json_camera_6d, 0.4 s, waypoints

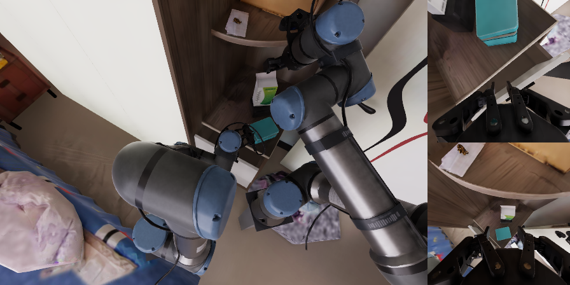R 212 -243 712, -10 -6 99, 98 -19 8, 69. L 83 4 1031, 10 3 99, 38 92 -7, 30. Camera 1648, 0 -42 -91
{"right": {"position": [0.212, -0.243, 0.712], "rotation": [-0.185, -0.979, -0.081, 0.978, -0.192, 0.083], "gripper": 0.069}, "left": {"position": [0.083, 0.004, 1.031], "rotation": [0.919, -0.387, -0.077, 0.383, 0.921, -0.067], "gripper": 0.030}}

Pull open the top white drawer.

{"right": {"position": [0.212, -0.242, 0.712], "rotation": [-0.182, -0.980, -0.082, 0.978, -0.189, 0.083], "gripper": 0.068}, "left": {"position": [0.088, 0.012, 1.069], "rotation": [0.869, -0.478, 0.127, 0.489, 0.790, -0.370], "gripper": 0.030}}
